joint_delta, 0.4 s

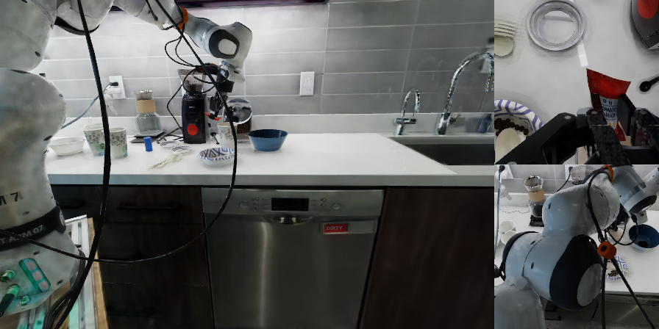R joints 53 37 -40 -83 46 99 55, 357 -581 151, 33 24 -91, 64 -77 2, 21. Camera -554 -136 301, 78 -52 -34, -56 -83 -2

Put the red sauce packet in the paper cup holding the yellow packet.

R529424532395535472439479
